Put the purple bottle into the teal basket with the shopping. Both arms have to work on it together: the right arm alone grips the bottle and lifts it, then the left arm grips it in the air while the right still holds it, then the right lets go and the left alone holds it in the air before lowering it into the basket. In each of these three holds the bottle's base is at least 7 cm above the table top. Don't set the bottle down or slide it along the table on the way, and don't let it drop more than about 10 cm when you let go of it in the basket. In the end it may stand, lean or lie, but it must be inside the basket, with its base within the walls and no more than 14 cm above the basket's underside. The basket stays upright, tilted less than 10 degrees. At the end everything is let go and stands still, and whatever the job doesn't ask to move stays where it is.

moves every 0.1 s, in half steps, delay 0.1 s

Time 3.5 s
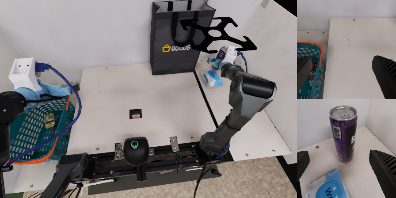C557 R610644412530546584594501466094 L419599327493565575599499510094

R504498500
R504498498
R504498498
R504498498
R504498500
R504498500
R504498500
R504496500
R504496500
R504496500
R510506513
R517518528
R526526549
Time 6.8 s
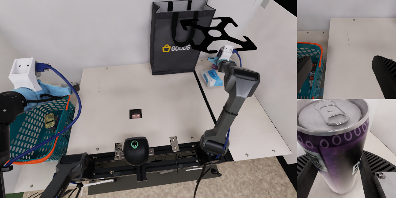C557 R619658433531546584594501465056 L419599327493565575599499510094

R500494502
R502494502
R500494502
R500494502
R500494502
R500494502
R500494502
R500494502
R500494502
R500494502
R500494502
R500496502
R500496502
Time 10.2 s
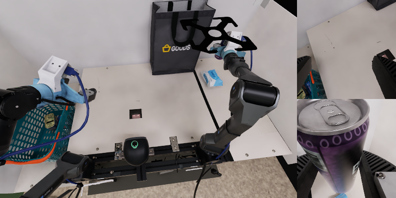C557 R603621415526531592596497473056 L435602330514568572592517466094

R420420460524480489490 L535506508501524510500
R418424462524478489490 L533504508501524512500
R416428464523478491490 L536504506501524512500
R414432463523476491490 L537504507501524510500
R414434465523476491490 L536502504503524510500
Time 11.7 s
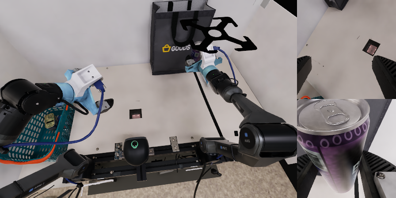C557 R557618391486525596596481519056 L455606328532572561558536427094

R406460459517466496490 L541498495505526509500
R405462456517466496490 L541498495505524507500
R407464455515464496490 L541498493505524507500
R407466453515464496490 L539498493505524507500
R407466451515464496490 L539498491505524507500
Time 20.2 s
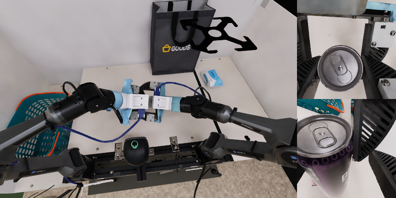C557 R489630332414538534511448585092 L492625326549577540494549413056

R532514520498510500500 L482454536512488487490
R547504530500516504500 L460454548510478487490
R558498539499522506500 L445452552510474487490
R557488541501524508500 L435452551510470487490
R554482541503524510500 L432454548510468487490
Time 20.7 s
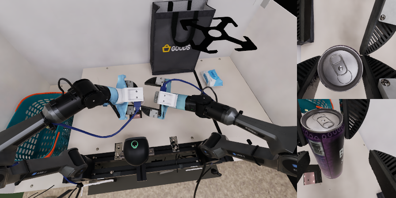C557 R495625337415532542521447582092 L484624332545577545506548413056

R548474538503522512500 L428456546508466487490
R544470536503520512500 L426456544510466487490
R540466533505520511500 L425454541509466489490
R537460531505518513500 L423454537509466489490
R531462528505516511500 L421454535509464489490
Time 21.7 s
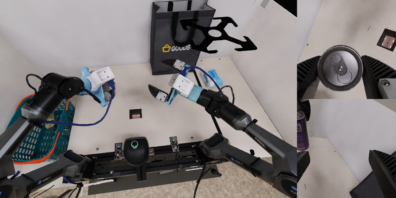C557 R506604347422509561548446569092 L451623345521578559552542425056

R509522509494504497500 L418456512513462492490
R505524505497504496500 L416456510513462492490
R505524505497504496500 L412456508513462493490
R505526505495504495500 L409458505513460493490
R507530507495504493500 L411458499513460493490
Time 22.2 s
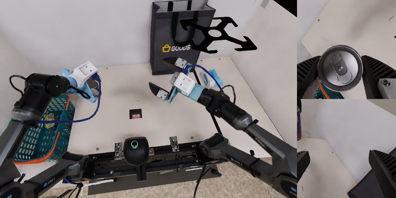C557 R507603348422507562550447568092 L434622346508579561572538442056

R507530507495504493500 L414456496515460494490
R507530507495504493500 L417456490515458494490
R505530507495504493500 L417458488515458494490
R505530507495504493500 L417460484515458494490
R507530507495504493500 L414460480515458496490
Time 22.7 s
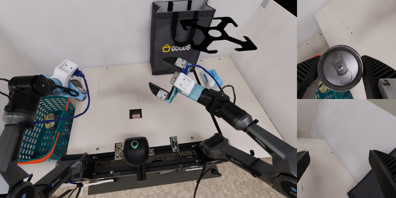C557 R507603348422507562550446568092 L416621343493580560588533467056

R507530507493504493500 L418460476513458495490
R507530507495504493500 L421462472513456495490
R507530507495504493500 L423462469513456495490
R507528507495504495500 L422460464514456498490
R505528507495504495500 L422460460514456498490
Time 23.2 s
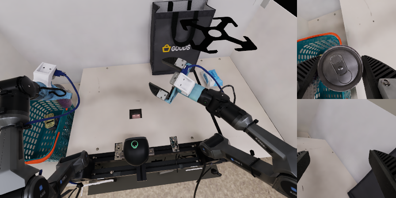C557 R507603348422508562549446568092 L400622336479582554596527497056

R505528507495504495500 L426462459514454498490
R505530507495502493500 L431464455514454498490
R507530507495504493500 L433466452512454499490
R505530505495502493500 L436468450512454499490
R505530505495502493500 L438472446510454499490
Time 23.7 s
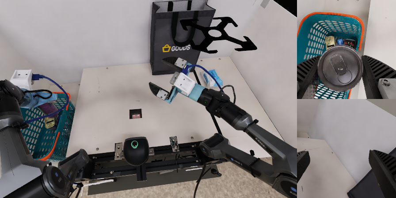C557 R507603348422507563550446568092 L386623325468584544593520529056

R505530505495502493500 L440478444510454499490
R503530504493502495500 L444482443508454497490
R503530504493502495500 L448490443507456495490
R505530505493502495500 L454498446505458495490
R505528505495502495500 L468494468504472498490
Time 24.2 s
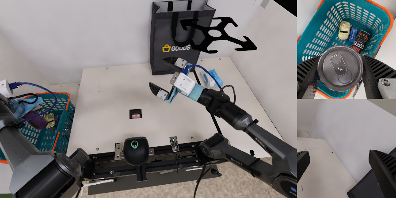C557 R507603348422508563550446568092 L375625312461586532579514559056

R503528504495502495500 L475500473504476498490
R503528504495502495500 L477504473502478496490
R503530504495502493500 L479504473500478496490
R503530504495502495500 L482504480500482498490
R503530504495502495500 L484504486500486500490
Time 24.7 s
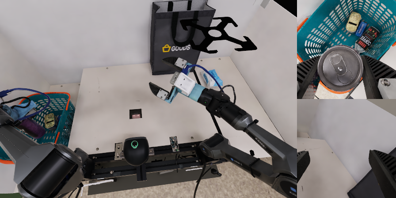C557 R507603348422507562550447568092 L372629306463590524568509573056

R503530504495502493500 L486502486500490500490
R503532504493502493500 L484500486500492502490
R503532504493502493500 L485492490502494504490
R503530504493502493500 L489494495502496504490
R503530504495502495500 L488496497500496504490
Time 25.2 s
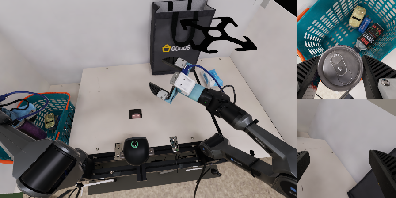C557 R507603348422508562550446568092 L371632303466592520563507577056

R505528505495504495500 L490498497500496502490
R505528505495504495500 L488496497
R505530507495502493500 L488490497501498506490
R505530507495504493500 L490486499501498506490
R503530504495502493500 L490484503503500508490
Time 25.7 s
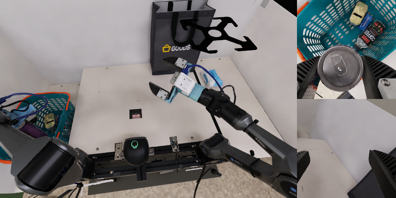C557 R507602348422507563550447568092 L371635302468593518562506579056

R505532507495502493500 L490482503503500508490
R505530507495504493500 L490482503503500508490
R503530504495502493500 L490482503503500508490
R505532507495502493500 L490482503503500508490
R505532507495504493500 L490482503503500508490
R503530504495502493500 L490482503503500508490
R505532507495502493500 L490482503503500508490
R505532507493504493500 L490484501501500508490
R503532504493502493500 L492486501501500506490
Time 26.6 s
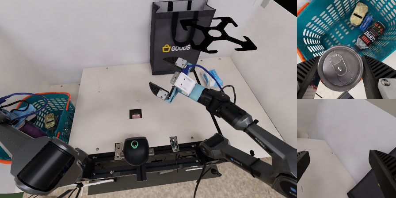C557 R507602348422507563550447568092 L370634303467593519561506579056

R503532504493502493500 L496490500
R505532507495504493500 L498492498
R505530507495504493500 L498492498
R505530507495504493500 L498492498
R507532507493504493500 L498492498
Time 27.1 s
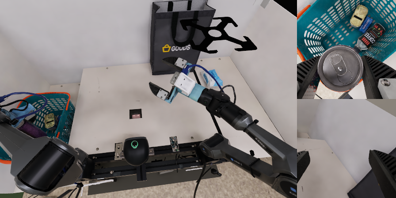C557 R507602348422507562550447568092 L370634303466592519561506579056

R507532507495504493500 L498492498
R507530507495504493500 L498492498
R505530507495504493500 L498494498
R505530507493504495500
R507530507495504493500
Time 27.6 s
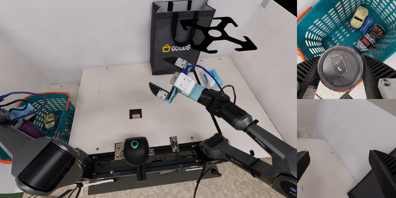C557 R507603348422507562550447568092 L369633303465592519561506579056

R507530509495504493500
R507530509495504493500 L487506507502498500490
R505530507495504493500 L474510515502496500490
R505530507495504493500 L455520525504492498490
R505530507495504493500 L442530531506488499490
R507530507493504493500 L437540535506486499490
R507530507493504493500 L439548535506486499490
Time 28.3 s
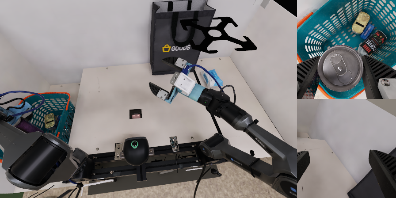C557 R507603348422507562550447568092 L363636306464591520557505582056

R507530509495504493500 L446558532506488499490
R505528509495504495500 L452564529506490499490
R505528507495504495500 L463574524504492497490
R505528507495504495500 L472582519502494496490
R505530507495504493500 L480586516502496496490
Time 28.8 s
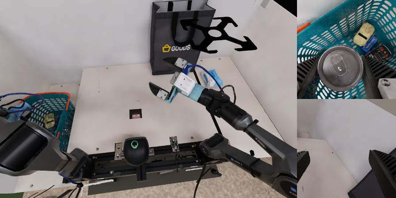C557 R507603348422507562550447569092 L352647312463591520551502586056

R507530507495504493500 L484586512
R507532507495504493500 L491586511502496498490
R507530509495504493500 L493586509
R505530507495504493500 L497588508
R505530507495504493500 L499582506
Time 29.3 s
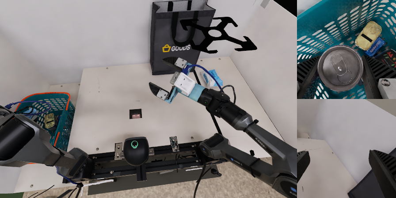C557 R507602348422507562550447568092 L349663313462591520549501587056

R505532507495504493500 L503560506
R507532507495504493500 L505550507
R507532507493504493500 L505546505
R507532507493504493500 L505546505
R505532507493504493500 L508536503
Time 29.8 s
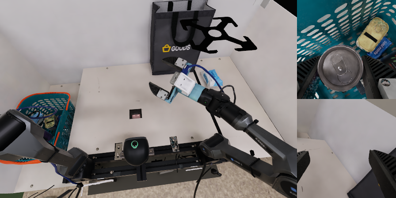C557 R507602348422507562550446568092 L348674313462590520548501588056

R505530507495504493500 L510532501
R507530509495504493500 L510530501
R507530509495504493500 L510532501
R507530507495504495500 L510532501
R505530507495504493500 L510524501
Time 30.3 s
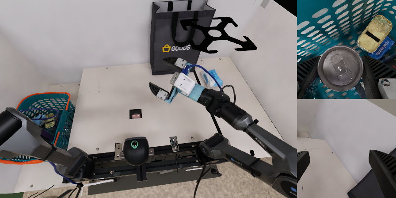C557 R507603348422507562550447568092 L348678314462590520548501588056

R505530507495502493500 L510524501
R505530507493502493500 L510526501
R505530505495502493500 L512524499
R503530504495502495500 L512520499
R503528506495504495500 L512516499
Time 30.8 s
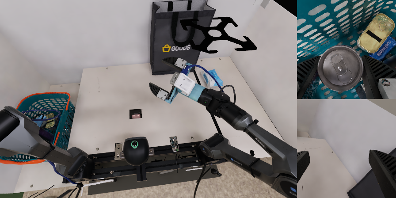C557 R507603348422508562549446568092 L348681314462590520548501588056

R503528506495502495500 L512514499
R505530507493504493500 L512514499
R505532505493504493500 L512514499
R505532505493502493500 L512514499
R505530507495504493500 L512514499
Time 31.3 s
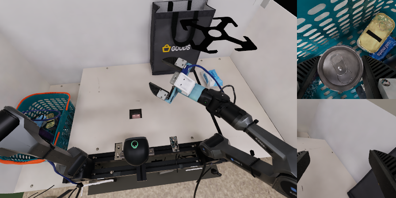C557 R507603348422508563550446568092 L348681314462590520548501588056

R503528504495502495500 L512512499
R505528507495502495500 L512512499
R505528507495504495500 L510510499
R503528504495502493500 L510512499
R505530507495502493500 L510510499
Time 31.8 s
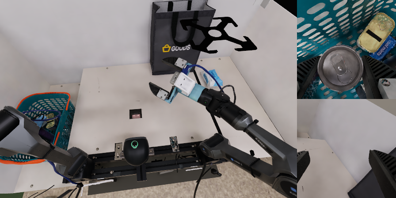C557 R507603348422507563550447568092 L348681314462590520548501588056

R505530507495504493500 L510510499
R503530504495502495500 L510510499
R505530507495502493500 L510510499
R505530507495504493500 L510510499
R503530504495502493500 L510510497
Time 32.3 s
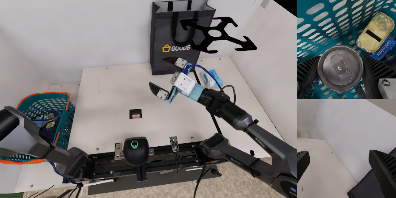C557 R507602348422507563550447568092 L348681314462590521548501588056

R505530505495502493500 L510510497
R505530507493504493500 L510510497
R503530504495502493500 L510510497
R505530507495504495500 L510510497
R505528507495504495500 L510510497
R505530507495504493500 L508510499
R505532507493504493500 L508510497
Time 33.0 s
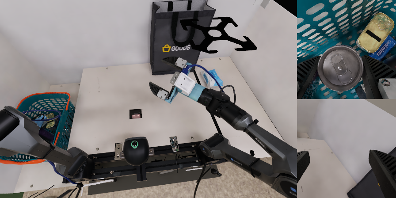C557 R507602348422507563550446568092 L348681314462590521548501588056

R507532507493504493500 L508510497
R507532507493504493500 L508510499
R507532507493504493500 L508510497
R505530507495504493500 L508510497498500496529
R505530507495504495500 L508510497498500496529
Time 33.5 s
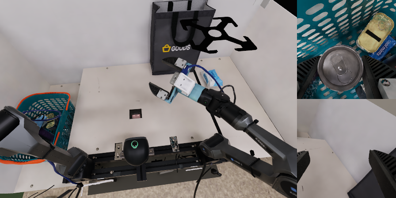C557 R507603348422508562550446568092 L348681314461590521549501587058

R507530507495504493500 L508510497498500496524
R507530507495504493500 L511510495499500494506
R507532507493504493500 L511510495
R505530507493504493500 L511512493
R505530507493504493500 L509512493497500496500
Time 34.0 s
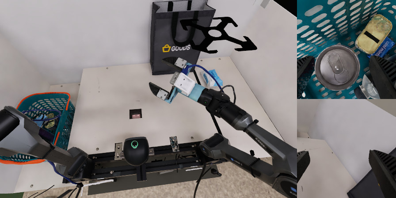C557 R507603348422507562550446568092 L348681315461590522548499588084

R507530507495504495500 L509494491
R507528507495504495500 L509478491497500496500
R505528507495504493500 L511452491
R503530504495502493500 L509430491
R505530507495502493500 L511416489498500498500
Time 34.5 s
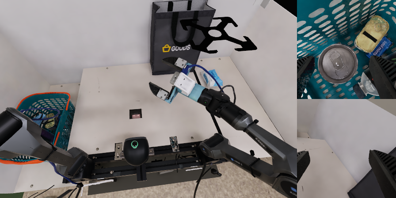C557 R507603348422508563550447568092 L349676315462590522548499588084

R505530507495502493500 L516412486
R503530504495502493500 L520420482498500500500
R503530504495502493500 L520428480
R505530505495502493500 L519440480496498500500
R505530507495502493500 L519448480496498500500
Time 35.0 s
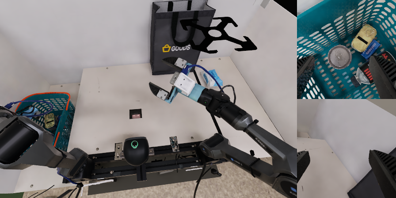C557 R507603348422508562550447568092 L351659314460588524549498587084

R505530507495502493500 L516460482498498500500
R503528504495502495500 L516468484
R503528504493502495500 L510482487
R503530504495502495500 L505492489
R503530504493502495500 L503498488
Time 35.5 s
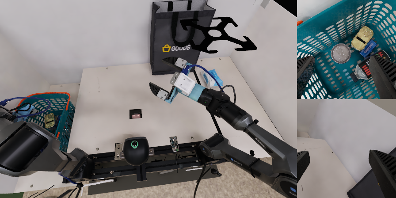C557 R507603348422508562550446568092 L352652313459588524548498588084

R503528504495502493500 L503498488
R503530504495502493500 L503498488
R503530504495502495500 L503500488
R503528504495502495500 L503498488
R503530504495502495500 L503498488
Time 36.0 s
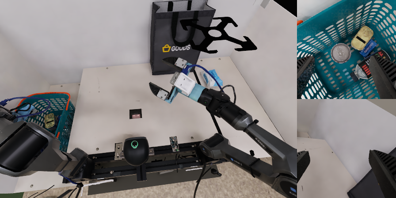C557 R507603348422508562550446568092 L353652313459588524548498588084

R503530504495502493500 L503498488
R503530504495502493500 L503500488
R503530504493502493500 L503500488
R503530504495502493500 L501500492
R503530504495502495500 L501498492
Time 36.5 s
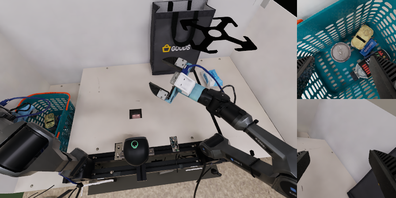C557 R507603348422508562550446568092 L353652313459588524548498588084

R503528504495502495500 L501498492
R503530504495502495500 L501500492
R503530504493502493500 L501500492
R503530504495502493500 L501500494
R503530504495502493500 L501500494
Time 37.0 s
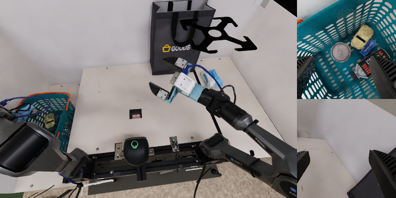C557 R507603348422508562550446568092 L353652313459588524548498588084

R503528504495502495500 L501500492
R503528504495502495500 L501500492
R503528504495502495500 L501500492
R503530504495502495500 L501500494
R503530504495502495500 L501500494
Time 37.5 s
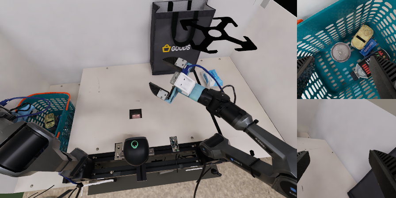C557 R507603348422507563550447568092 L353652313459588524548498588084

R503530504495502493500 L501500492
R503530504493502493500 L501500492
R503532504493502493500 L501500492
R503530504493502495500 L501498492
R503528504495502495500 L501500492
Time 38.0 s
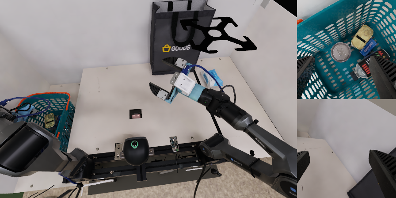C557 R507603348422508562549446568092 L353652313459588524548498588084

R503528504495502495500 L501500492
R503528504495502495500 L501500492
R503528504495502495500 L501500492
R503528504495502495500 L501500492
R503530504495502495500 L501500494
R503530504495502493500 L500498496
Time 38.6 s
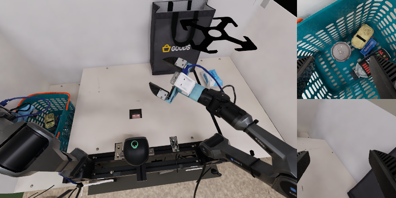C557 R507603348422507563550447568092 L353652313460588524548499587084

R503530504495502493500
R503530504493502493500
R503530504495502493500
R503530504495502495500
R503528504495502495500
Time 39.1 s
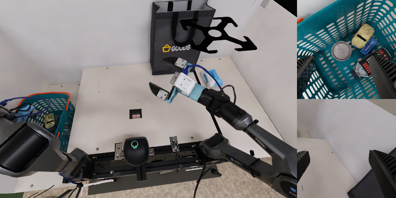C557 R507603348422508562550447568092 L353652312460589523548499587084

done
